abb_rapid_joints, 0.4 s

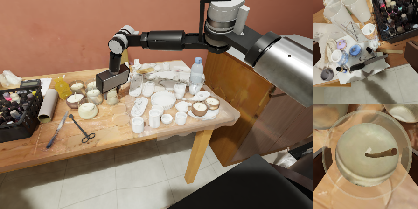R joints 15 98 -24 -41 108 63 27, 767 -102 57, 37 14 -92, 35 -94 0, 64. L joints -21 65 -52 -111 -73 134 -36, 537 444 403, 77 0 -64, -33 -86 -40, 74. Torso joints 440. Base. Head -27 40. Camera 122 -27 505, 68 -35 -64, -45 -89 0
T_ROB_R: MoveAbsJ [14.5,98.0,-23.6,-41.3,108.2,63.4,27.4], vmax, fine, tool0;
T_ROB_R: g_MoveTo 63.5;
T_ROB_L: MoveAbsJ [-21.0,64.8,-52.4,-111.0,-73.4,133.6,-35.8], vmax, fine, tool0;
T_ROB_L: g_MoveTo 74.0;
Set_torso [440.0];
Set_base [0.0,0.0,0.0];
Set_head [-27.0,40.0];

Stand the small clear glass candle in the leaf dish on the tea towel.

T_ROB_R: MoveAbsJ [15.1,97.0,-23.6,-42.4,108.5,63.6,27.3], vmax, fine, tool0;
T_ROB_R: g_MoveTo 22.2;
Set_head [-26.8,40.0];
